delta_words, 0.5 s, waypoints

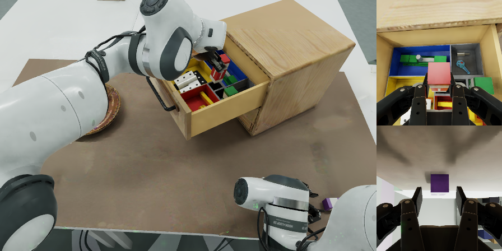R 421 822 262, 84 54 8, -10 0 100, 50. L 98 539 614, 48 79 37, 47 12 -87, 33. Camera 862, 0 82 57, 100 0 0

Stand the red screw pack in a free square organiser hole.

R right 16 away 3 tipaway 1 cw 4 tipright 3 close 1 L left 3 down 11 near 5 cw 1 tipright 1 close 12
